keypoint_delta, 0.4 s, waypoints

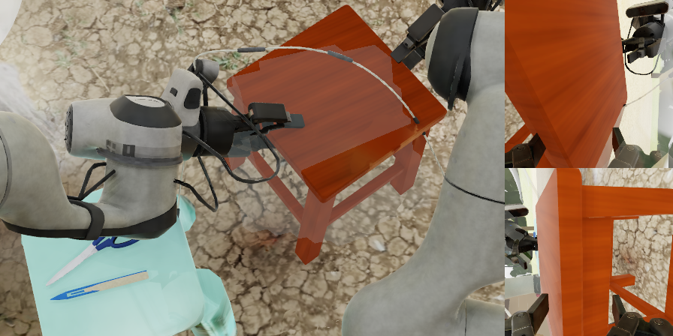R 248 1120 644, -71 43 -56, 34 90 26, 72. L 57 1096 506, 87 45 20, 45 -89 6, 73. Camera 1432, 0 93 38, 100 0 0

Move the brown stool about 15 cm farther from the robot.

R503489503502504500500496498 L493507500497500504504493498
